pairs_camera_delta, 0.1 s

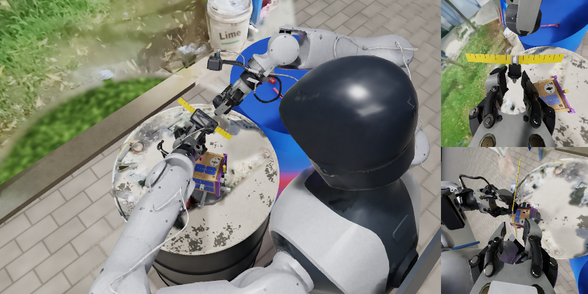R -7 -104 1056, -70 64 31, 4 -40 91, 36. L -66 -49 1073, 21 -57 80, 80 57 19, 27. Camera 1192, 0 -52 -86

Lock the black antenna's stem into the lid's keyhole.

R: position x=-5 y=+2 z=-3 rotation rx=-0.9 ry=+0.1 rz=-0.3 | L: position x=+2 y=+0 z=+0 rotation rx=+0.1 ry=+0.1 rz=-0.7 grip=-27
